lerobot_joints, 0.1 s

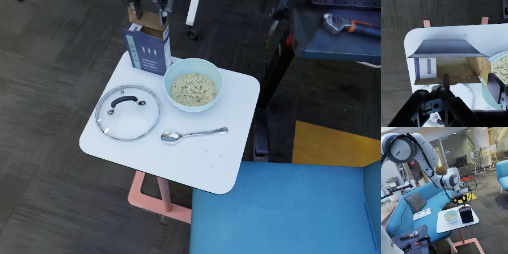R joints -2 40 28 -111 -28 143 -33, 549 263 184, -2 -1 -100, -96 27 1, 50. Camera 429 732 573, 3 -45 -89, -100 -7 1
{"j1.pos": -1.6, "j2.pos": 39.6, "j3.pos": 27.5, "j4.pos": -111.0, "j5.pos": -27.7, "j6.pos": 143.0, "j7.pos": -32.6, "grip.pos": 59}

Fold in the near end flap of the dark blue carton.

{"j1.pos": -0.8, "j2.pos": 39.1, "j3.pos": 26.6, "j4.pos": -115.1, "j5.pos": -29.2, "j6.pos": 147.7, "j7.pos": -30.4, "grip.pos": 58}
